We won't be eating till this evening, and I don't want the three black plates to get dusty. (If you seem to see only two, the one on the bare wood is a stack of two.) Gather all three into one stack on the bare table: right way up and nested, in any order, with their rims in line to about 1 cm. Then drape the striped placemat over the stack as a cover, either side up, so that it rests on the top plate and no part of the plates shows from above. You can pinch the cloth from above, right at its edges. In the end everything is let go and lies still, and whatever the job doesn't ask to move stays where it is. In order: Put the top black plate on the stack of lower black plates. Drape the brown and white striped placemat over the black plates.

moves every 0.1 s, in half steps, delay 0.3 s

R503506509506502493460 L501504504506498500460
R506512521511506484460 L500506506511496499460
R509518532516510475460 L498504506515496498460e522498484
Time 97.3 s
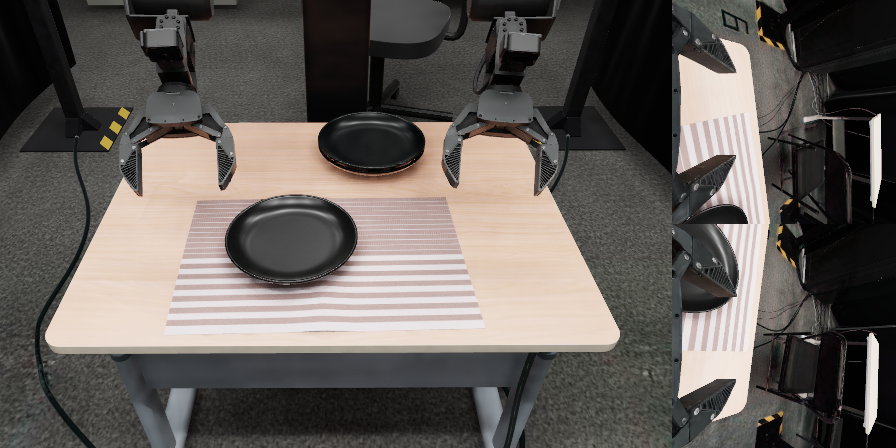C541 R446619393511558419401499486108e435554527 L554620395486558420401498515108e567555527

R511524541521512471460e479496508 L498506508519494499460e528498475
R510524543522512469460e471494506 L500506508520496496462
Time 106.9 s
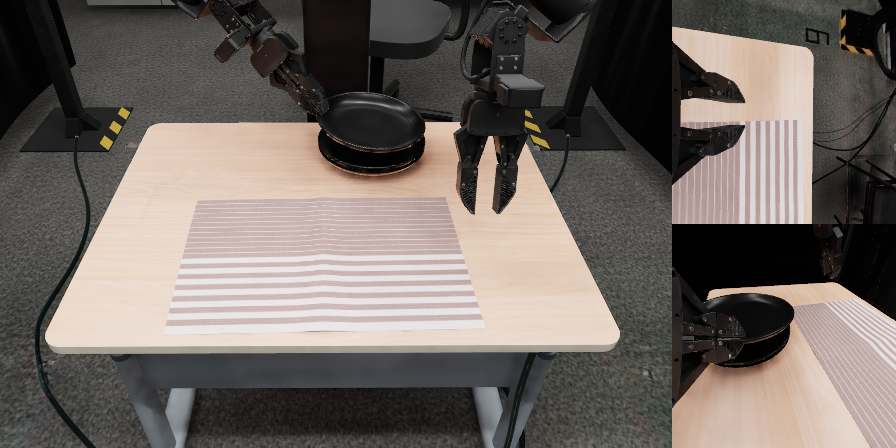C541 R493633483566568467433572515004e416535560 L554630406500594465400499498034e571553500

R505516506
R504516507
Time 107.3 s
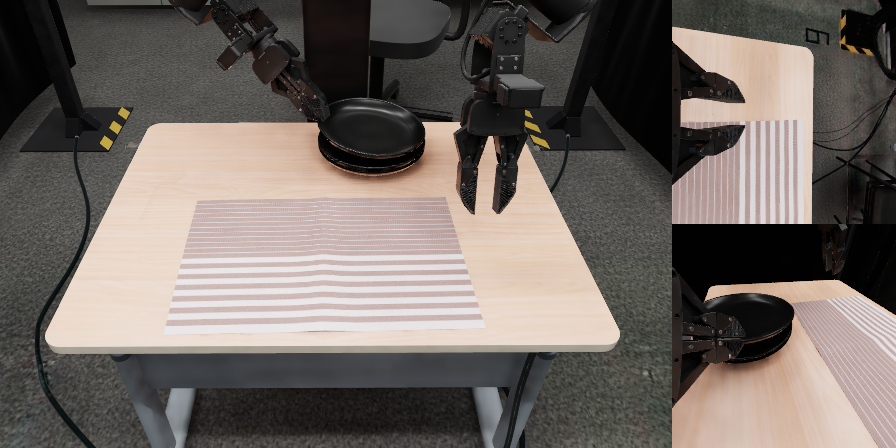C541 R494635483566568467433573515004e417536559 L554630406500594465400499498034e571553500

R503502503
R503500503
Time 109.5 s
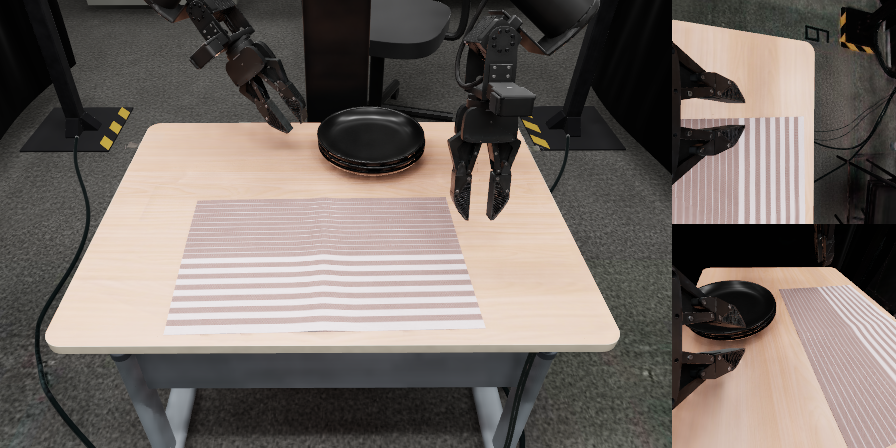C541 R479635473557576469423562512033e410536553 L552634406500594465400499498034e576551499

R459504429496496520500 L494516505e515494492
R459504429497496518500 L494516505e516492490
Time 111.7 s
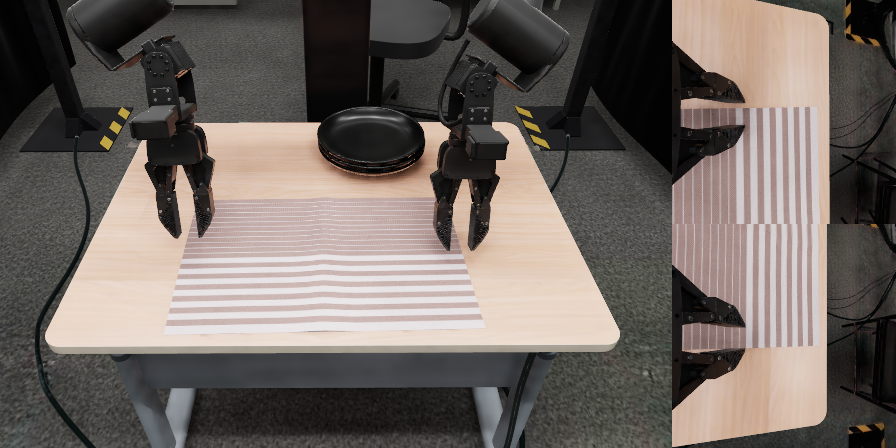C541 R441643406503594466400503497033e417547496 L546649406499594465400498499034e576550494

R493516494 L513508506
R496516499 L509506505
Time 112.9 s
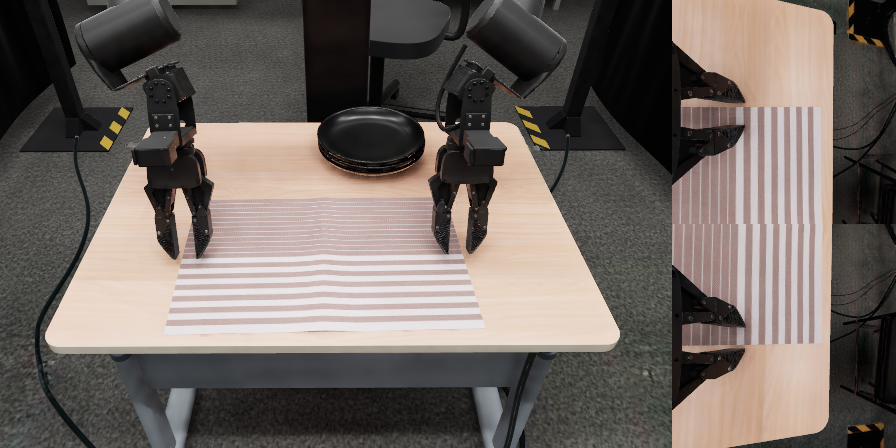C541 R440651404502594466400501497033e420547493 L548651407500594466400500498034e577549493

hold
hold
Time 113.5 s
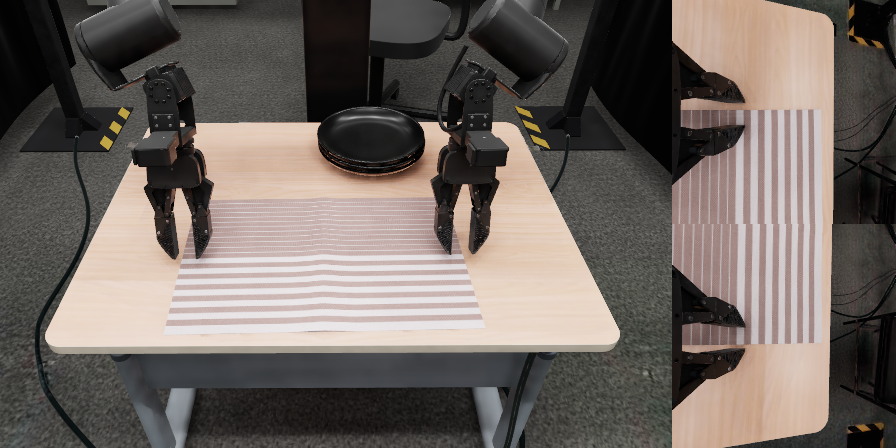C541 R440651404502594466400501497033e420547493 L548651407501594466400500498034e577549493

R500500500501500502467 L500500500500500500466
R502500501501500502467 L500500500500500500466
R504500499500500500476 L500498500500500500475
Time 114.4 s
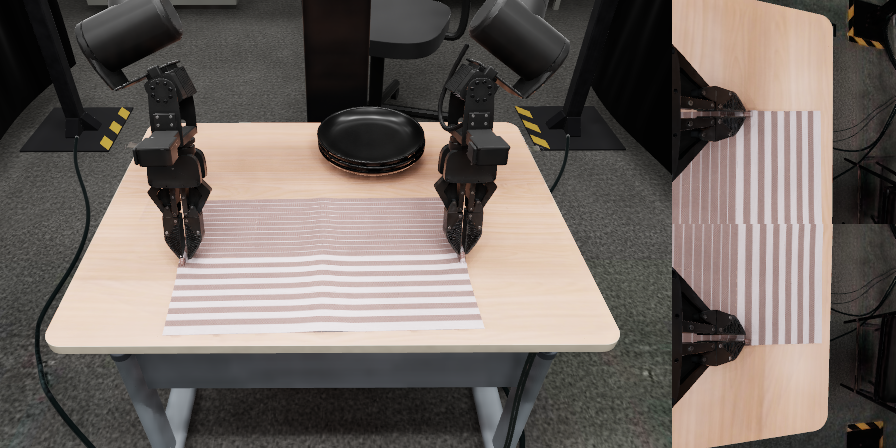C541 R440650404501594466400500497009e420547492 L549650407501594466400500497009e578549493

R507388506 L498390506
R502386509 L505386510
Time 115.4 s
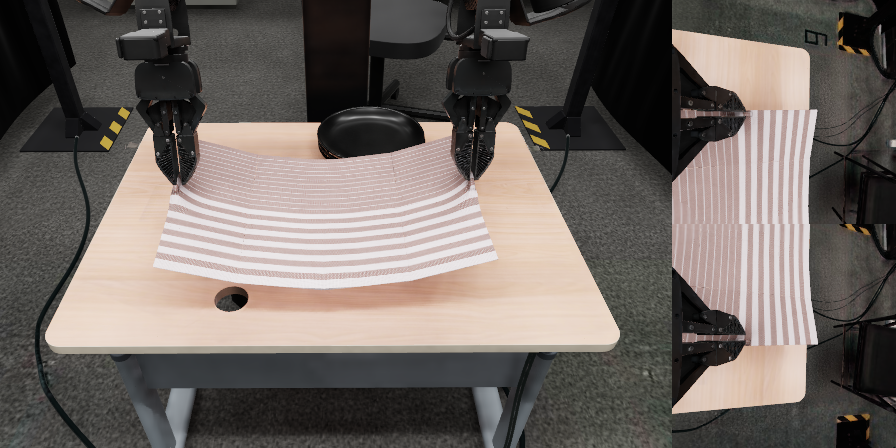C541 R443617407502594466400501497009e417548498 L548617410500594466400499498009e582549499

hold
hold
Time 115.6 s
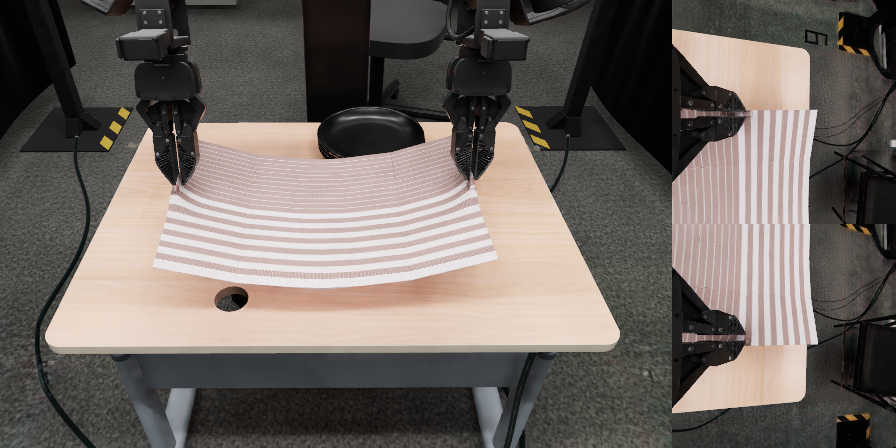C541 R443617407501594466400500497009e417548498 L548617410500594466400499497009e582549499

hold
hold
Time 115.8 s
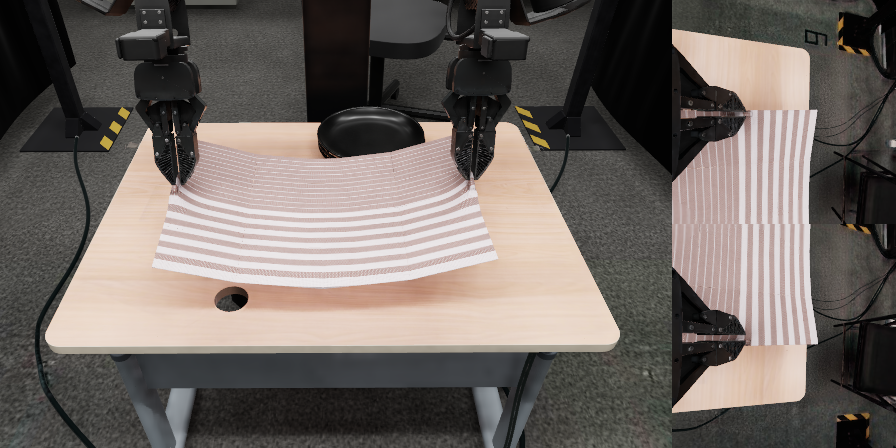C541 R443617407501594466400500497009e417548498 L548617410500594465400499497009e582549500

R508500530 L510500530
R518500558 L518500558
R522504567 L524506566
R521504569e473498556 L522504567
R520502571e465492561 L523502570
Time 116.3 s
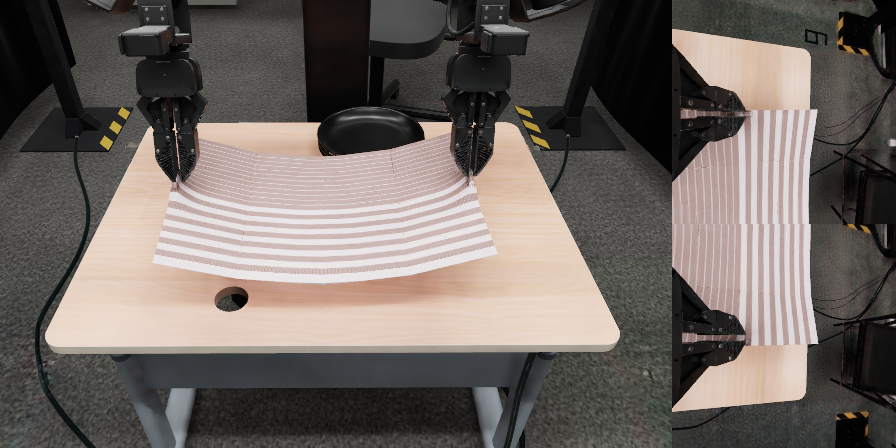C541 R443616410500594466400499497009e418548501 L548616413500594465400499498009e583550502

R517506576 L526504575
R523504578 L524504574
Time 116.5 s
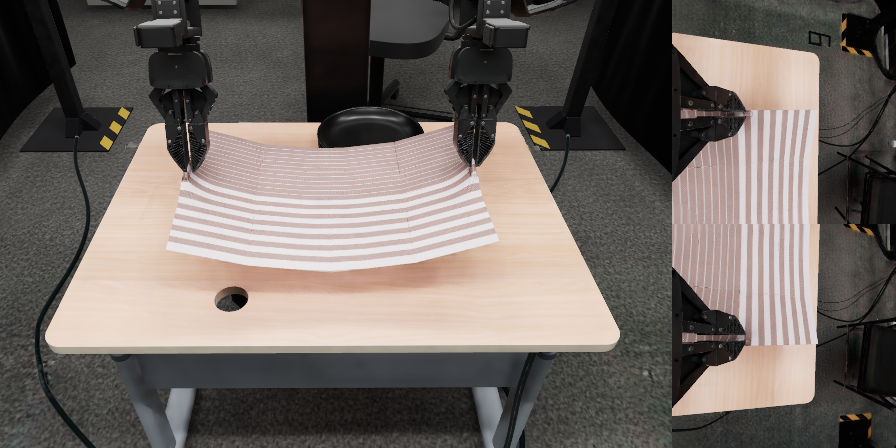C541 R446616416501594466400500497009e417549506 L550617419500594465400499497009e586550508

R523502578 L524502574
R523502576 L526502575
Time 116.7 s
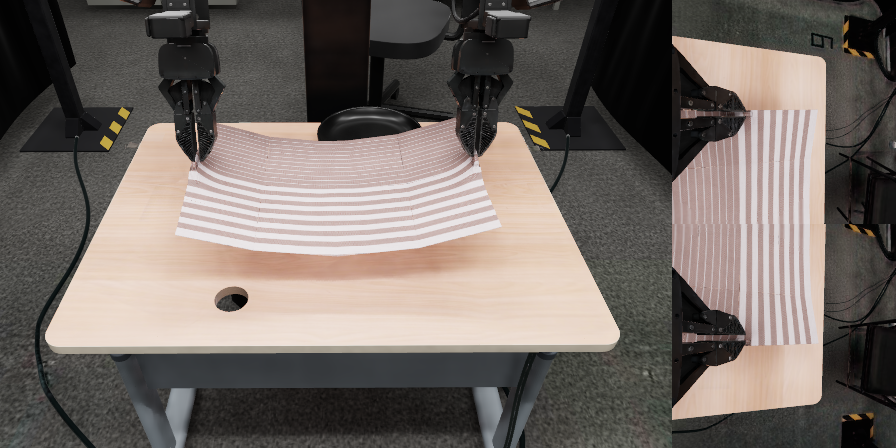C541 R447616423501594466400500497009e414549512 L552617426500594465400499497009e589549515

R523502576e489488564 L526502573
R525502576e489486566 L526502575
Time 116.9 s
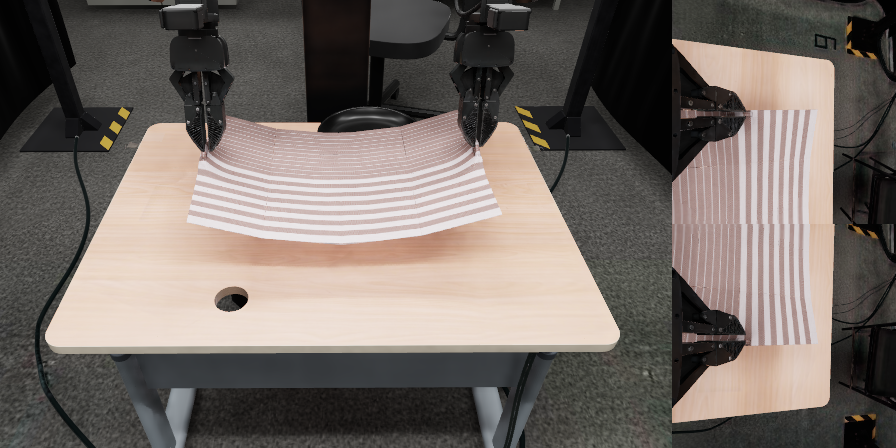C541 R450616432501594466400500497009e414549520 L555617435500594465400499498009e592547524

R521502577 L524502574
R523502578 L526502575
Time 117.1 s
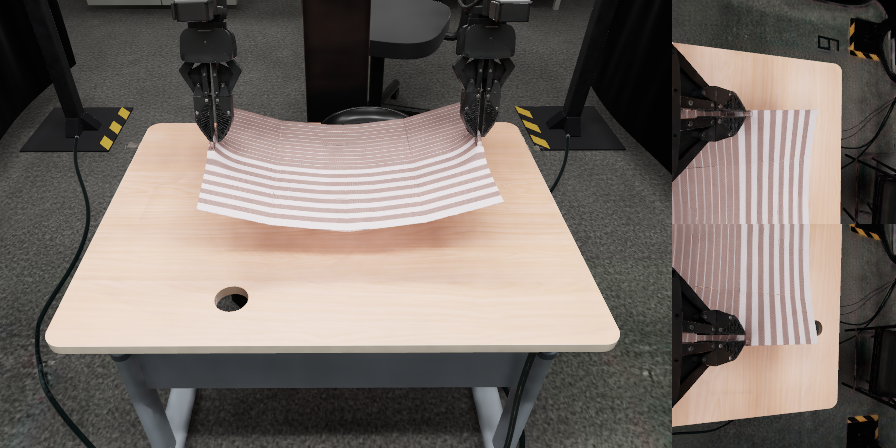C541 R452616437501594466400500497009e414548524 L556617440500594465400499497009e594545529

R523502578 L525502576
R524502578 L525502576
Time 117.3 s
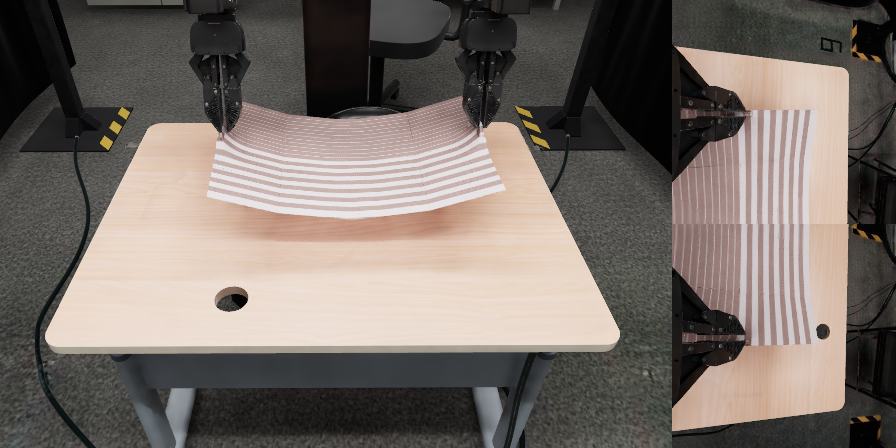C541 R454616445501594466400500497009e413546532 L559617449500594465400499497009e598541537

R523504578 L523504576
R524506578 L525506576
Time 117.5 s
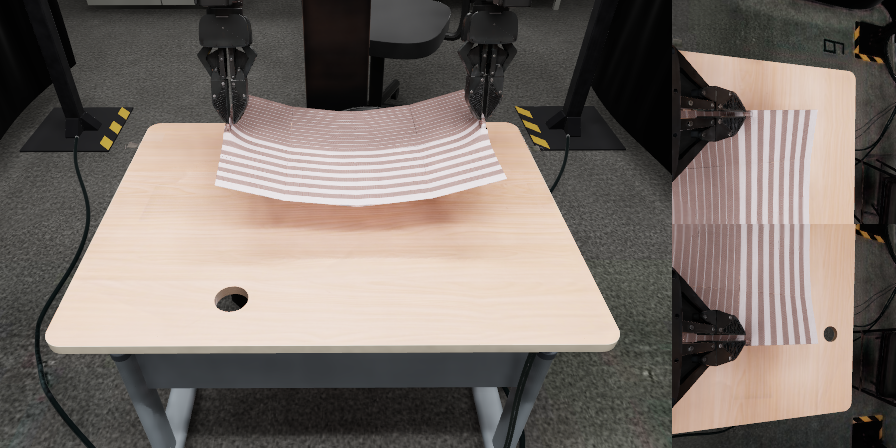C541 R456616452501594465400500497009e412545538 L561617456500594465400499497009e600536544

R524508580 L523508576
R522526573502500494492 L521526569501500502492
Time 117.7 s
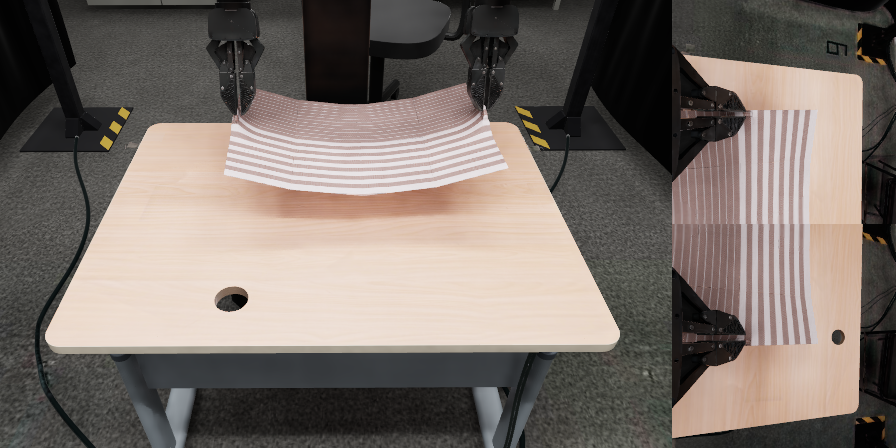C541 R458617458501594465400500497009e412543542 L563617461500594465400499497009e602532549

R518542564502500492492 L519544562503500505492
R513550560504498493492 L522550559503500505492
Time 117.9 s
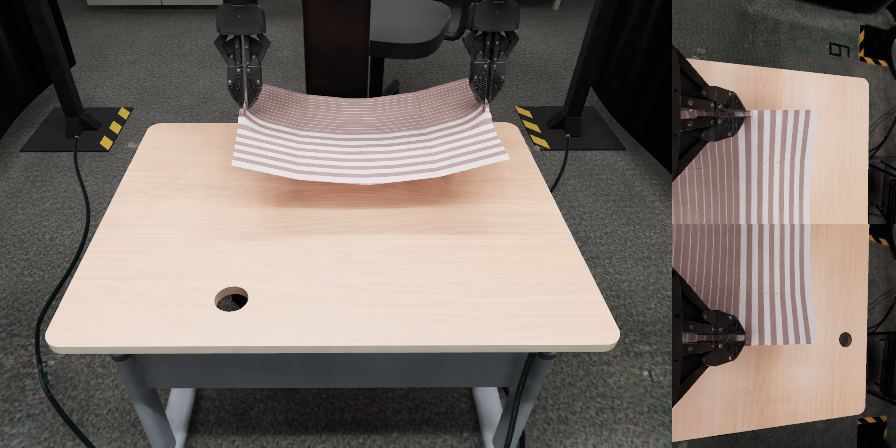C541 R460617464500594465400499497009e412540548 L565617468500594465400499497009e604527554

R508560544502498492492 L517560541502500507492
R500566527502500492492 L510568528502500507492
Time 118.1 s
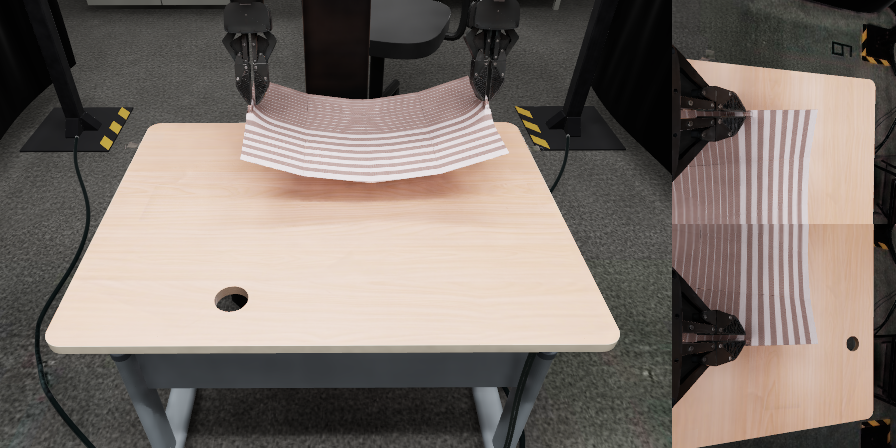C541 R462621472503594465400503497009e410536553 L567621475498593464400496497009e605521559

R498562520502500492492 L507564517502500507492
R500546513502500494492 L501546511502500507492
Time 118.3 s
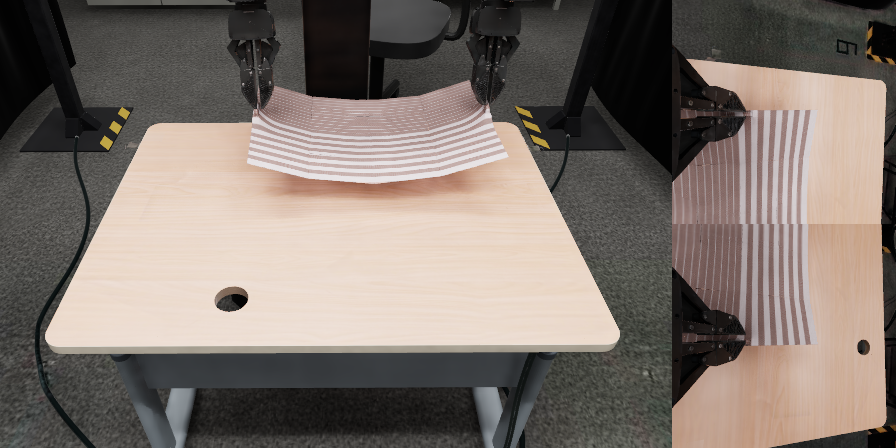C541 R464625475506594465400505497009e410535554 L569625478496593464400495497009e605519561

R500536508501500496492 L500538506500500506492
R503530503500500494492 L499534504
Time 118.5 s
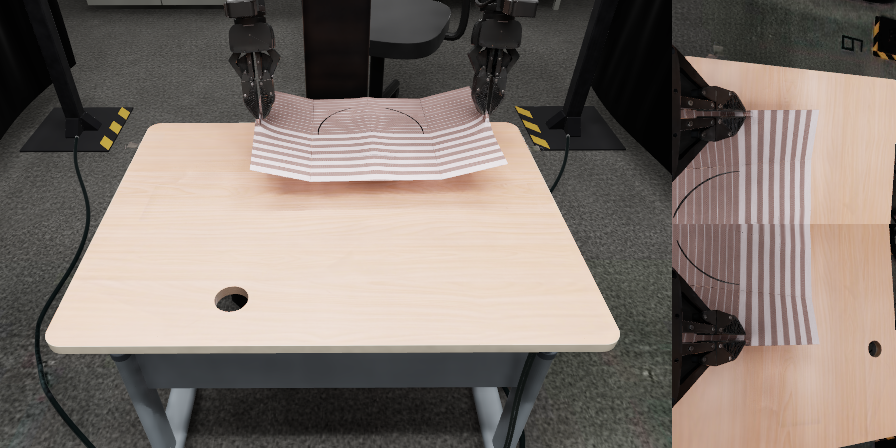C541 R463631477508594466400508497009e409534555 L570631480494593465400492497009e605519561

R505526504 L498530506501500504492
R503522503e510504503 L494522505
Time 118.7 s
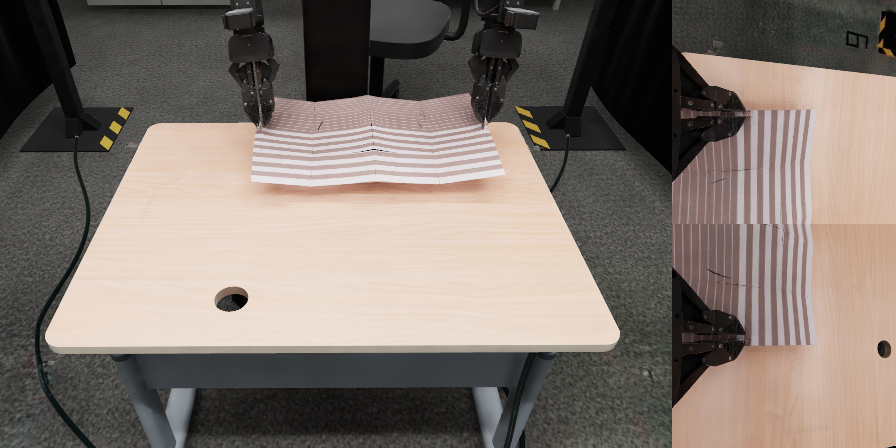C541 R463636478510594466400509497009e409534554 L570636481492593465401490497009e604521560

R506516502501500496492 L495518503
R504514501 L495518503501500504492
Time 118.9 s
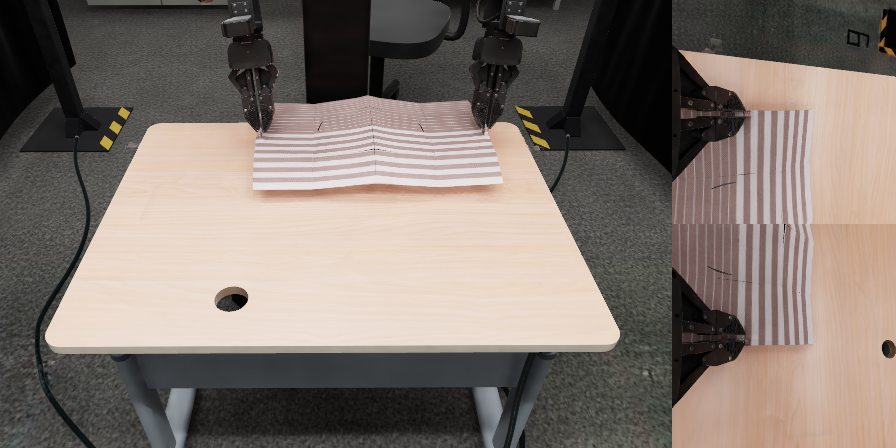C541 R463640478511593466401511497009e409535554 L571639481490593465401489497009e604522560

R500514500 L498518501
R502514501499500496492 L501518502
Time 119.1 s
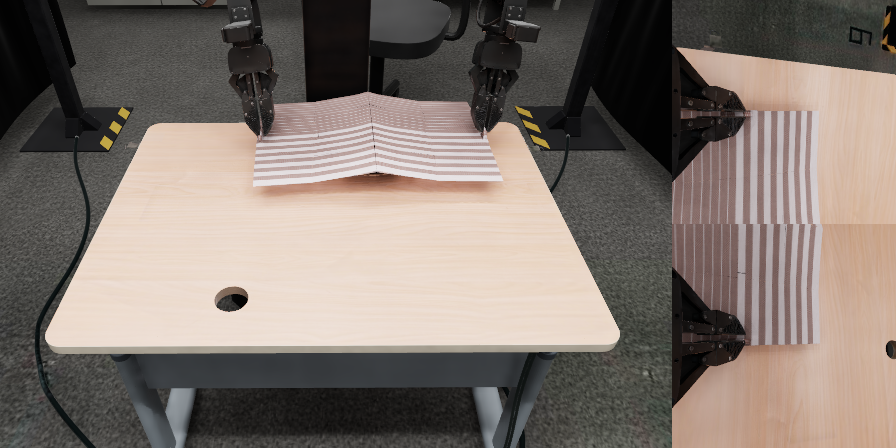C541 R463641479512593466401512497009e410535554 L571641482490593465401488497009e603523559

R504514501 L498516501
R501508502 L495508503
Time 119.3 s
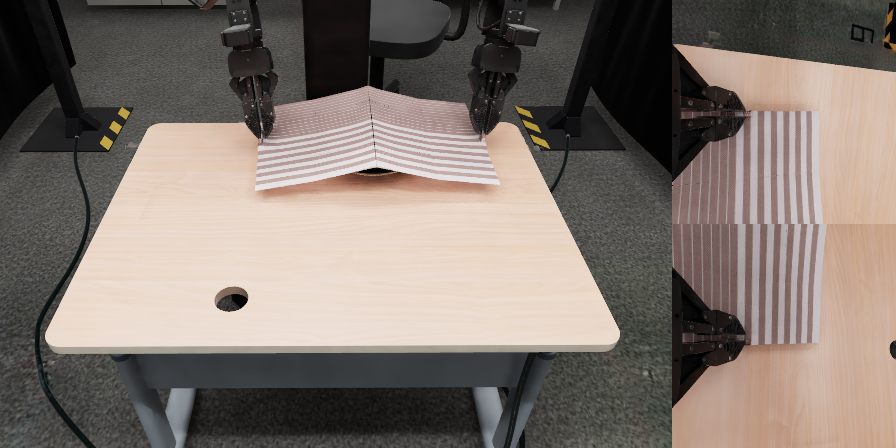C541 R463643479513593467401512497009e410536554 L571643482489593465401487497009e603523559

L496504501
hold
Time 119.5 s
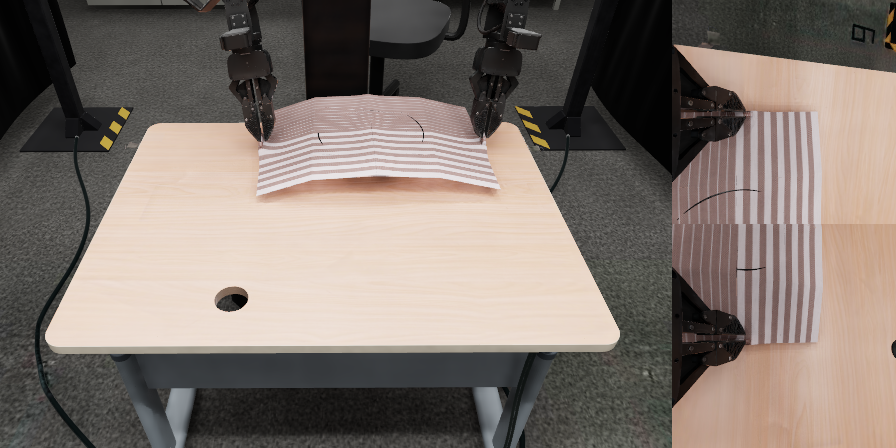C541 R463644479514593466401514497009e410536554 L571644482489593465401487497009e603524558

hold
hold
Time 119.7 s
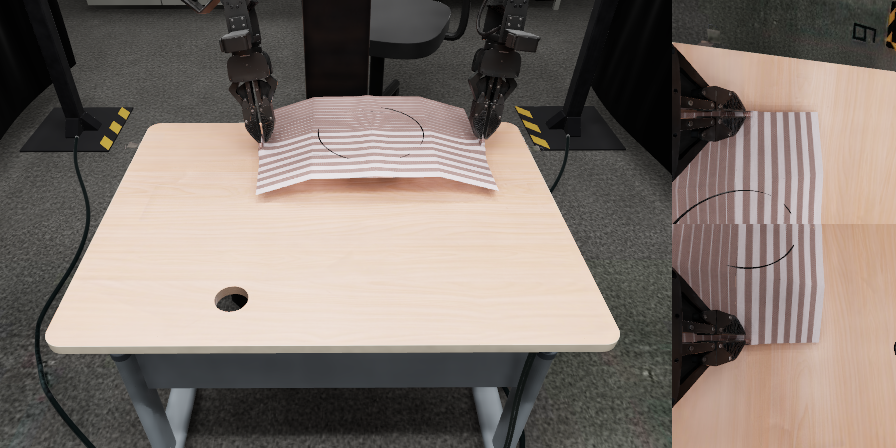C541 R463645479514593466401514497009e410536554 L571644482489593465401487497009e603524558

hold
hold
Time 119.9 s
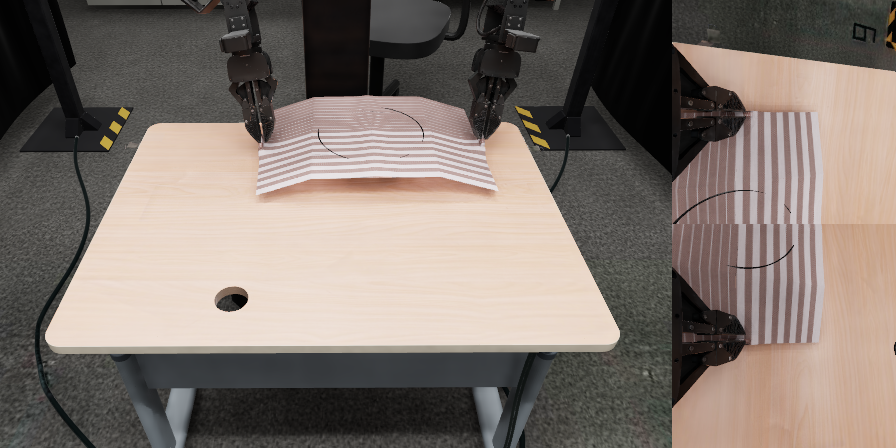C541 R463645479514593466401514497009e410536554 L571644482489593465401487497009e603524558

hold
hold
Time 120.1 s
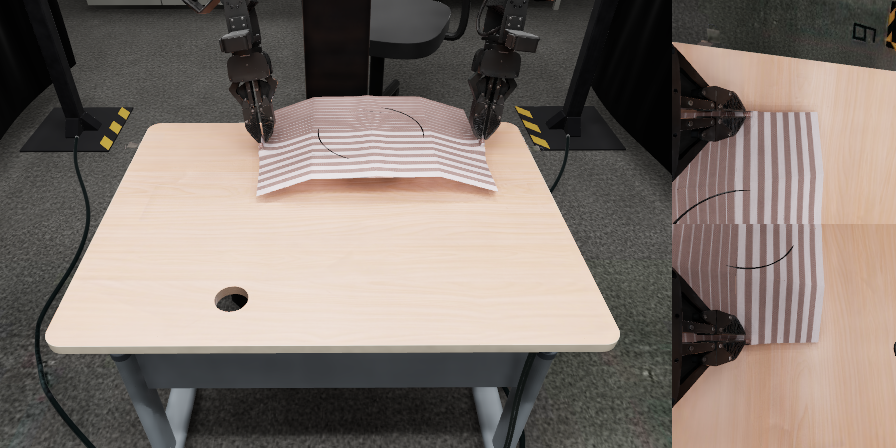C541 R463645479514593466401514497009e410536554 L571645482488593465401487497009e603524558

hold
hold
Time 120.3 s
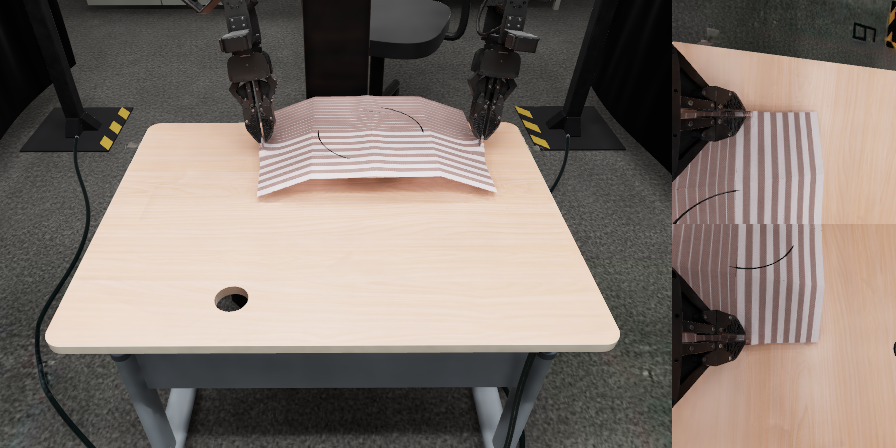C541 R463645479514593466401514497009e410536554 L571645482488593465401487497009e603525558

hold
hold
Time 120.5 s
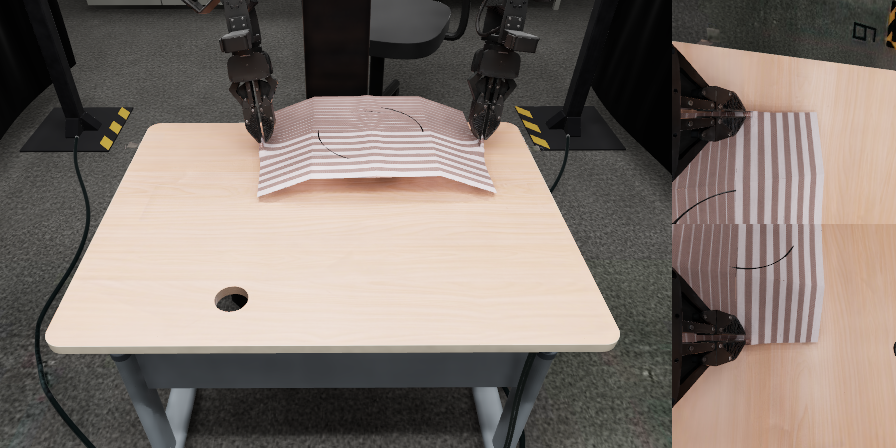C541 R463645479514593466401514497009e410536554 L570645482488593465401487497009e603525558

R502500501500500500526 L500498500499500502526
R502498501500500500526 L500498500499500502526
R498494499500500500522 L506494502500500500522
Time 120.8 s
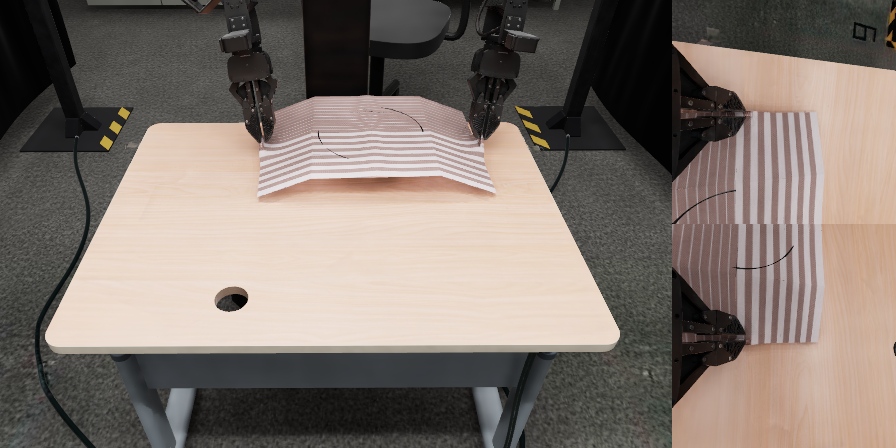C541 R463645479514593466401514497009e410536554 L570645482488593465401487497009e603525558

R496488501500500500509 L509488498500500500509
R481450515 L520448510
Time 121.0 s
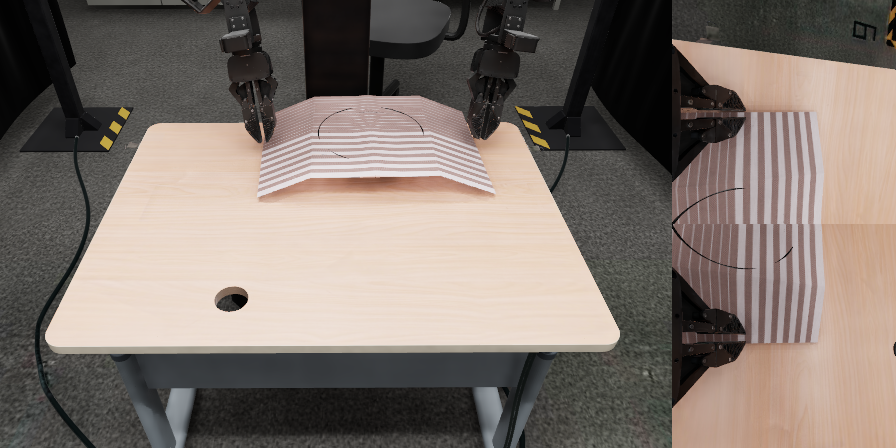C541 R463644479514593466401514497018e410536554 L570645482487593465401486497018e603524558

R469414526 L529410523
R463398533 L536394534
